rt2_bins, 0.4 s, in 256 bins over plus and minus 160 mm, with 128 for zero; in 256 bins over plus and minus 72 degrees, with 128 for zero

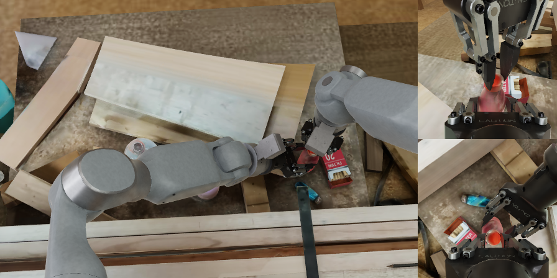R 497 -248 128, 0 0 -100, 58 82 0, 26. L 502 -252 69, 20 -74 -64, -96 -27 0, 45. Camera 111 25 1297, 35 -2 -94, -6 -100 0

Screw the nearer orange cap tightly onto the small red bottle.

0 127 128 128 128 128 128 133 128 127 129 128 128 128 255
